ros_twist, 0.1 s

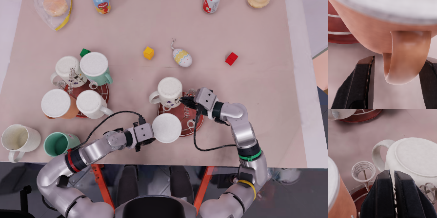R 346 -89 171, 39 82 -41, 91 -42 2, 4. L 253 15 65, 22 -71 -66, -96 -29 -1, 31. Camera 137 -5 853, 26 -3 -97, -2 -100 2

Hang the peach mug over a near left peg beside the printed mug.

right_twist: {linear: {x: 0.000, y: 0.000, z: 0.000}, angular: {x: 0.00, y: 0.00, z: 0.00}}
right_gripper: {position: 0.003}
left_twist: {linear: {x: 0.001, y: -0.004, z: 0.006}, angular: {x: -0.05, y: -0.03, z: -0.01}}
left_gripper: {position: 0.034}
